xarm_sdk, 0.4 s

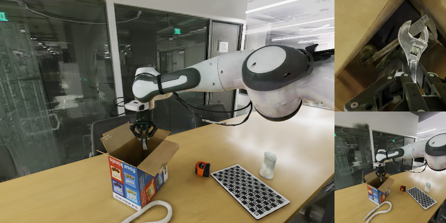R 752 262 239, 0 10 -100, -18 -98 -9, 16. Camera 62 431 608, 88 -38 -30, -40 -91 -3
arm.set_servo_cartesian([752.1, 261.7, 239.1, -174.6, 1.3, -10.5])
arm.set_gripper_position(154)

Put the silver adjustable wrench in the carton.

arm.set_servo_cartesian([757.5, 258.7, 177.0, -175.3, -0.7, -10.0])
arm.set_gripper_position(0)
